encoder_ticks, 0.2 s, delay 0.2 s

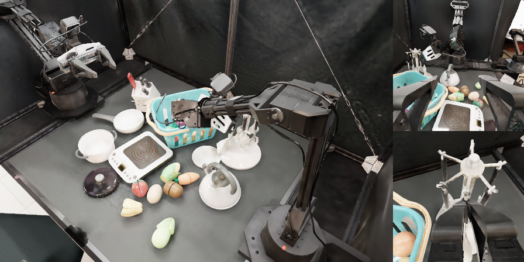R joints -2 9 23 -56 91 125, 188 -182 175, 81 -34 -48, -36 -93 6, 8. L joints 0 -55 70 0 -13 -3, 3 170 295, 0 -100 -3, -100 0 9, 70. Camera -362 -452 730, 55 43 -72, 61 -79 0
2031,2151,2315,1406,3084,3470,8,2047,1427,2844,2044,1901,2019,70

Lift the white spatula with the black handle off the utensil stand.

2032,2153,2307,1405,3090,3468,0,2047,1427,2844,2044,1901,2019,70
